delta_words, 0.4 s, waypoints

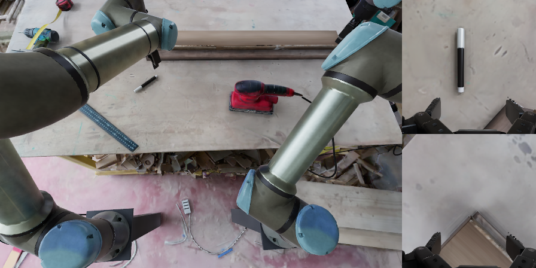R 651 649 715, 0 100 0, -71 0 -70, 88. L -202 667 581, 0 100 0, -68 0 73, 87. Camera 758, 2 94 35, 100 -2 0

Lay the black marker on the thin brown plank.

R right 0 close 1 L left 27 down 54 near 58 tipaway 0 open 1
